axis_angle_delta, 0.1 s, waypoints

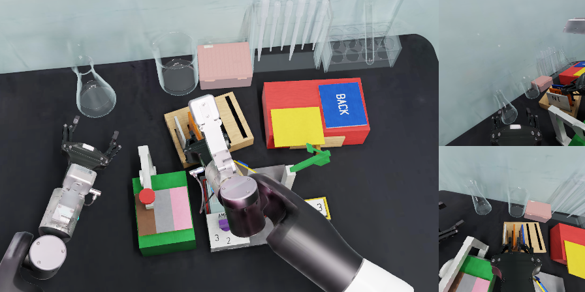R 576 54 98, 78 27 -56, 33 -94 0, 15. L 579 251 128, 96 -26 -8, -27 -89 -36, 69. Camera 96 35 1084, 42 -2 -91, -4 -100 0

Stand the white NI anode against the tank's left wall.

right position: -0.6 0.2 2.2; rotation: 0.39 0.12 -0.91 0.5; gripper: 1.6
